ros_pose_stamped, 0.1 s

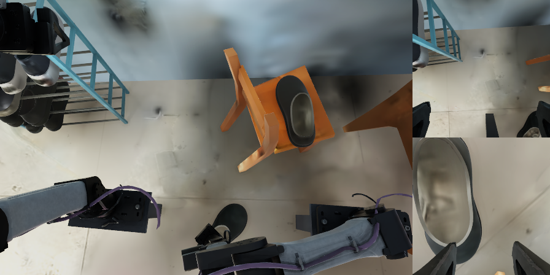R -84 56 161, 14 19 -97, 62 75 23, 47. L 275 356 742, 46 1 -89, 1 -100 -1, 90. Camera 3 3 1079, 29 10 -95, 8 -99 -8
right_pose: {position: {x: -0.0835, y: 0.0556, z: 0.1605}, orientation: {x: 0.335, y: 0.935, z: 0.113, w: 0.034}}
right_gripper: {position: 0.0465}
left_pose: {position: {x: 0.2748, y: 0.3556, z: 0.7416}, orientation: {x: -0.972, y: -0.005, z: -0.237, w: 0.005}}
left_gripper: {position: 0.0896}

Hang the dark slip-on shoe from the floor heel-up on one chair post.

right_pose: {position: {x: -0.0902, y: 0.0495, z: 0.1384}, orientation: {x: 0.314, y: 0.943, z: 0.109, w: 0.034}}
right_gripper: {position: 0.0463}
